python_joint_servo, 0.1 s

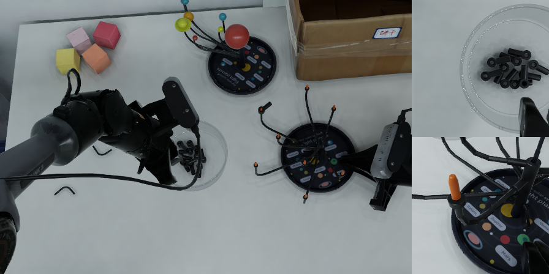R joints -6 130 -48 -83 -58 13, 355 -159 16, 31 79 -52, 93 -36 0, 0. L joints -17 109 -65 -22 37 62, 353 127 72, 13 -27 -95, -90 -44 0, 14. Camera 20 -23 884, 40 11 -91, 2 -99 -11
right.servo_j([-0.110, 2.267, -0.837, -1.456, -1.005, 0.230])
right.gripper.move(0.000)
left.servo_j([-0.305, 1.911, -1.128, -0.389, 0.644, 1.079])
left.gripper.move(0.014)

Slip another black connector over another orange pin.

right.servo_j([-0.110, 2.271, -0.833, -1.463, -0.985, 0.236])
left.servo_j([-0.303, 1.939, -1.128, -0.396, 0.635, 1.106])
left.gripper.move(0.013)
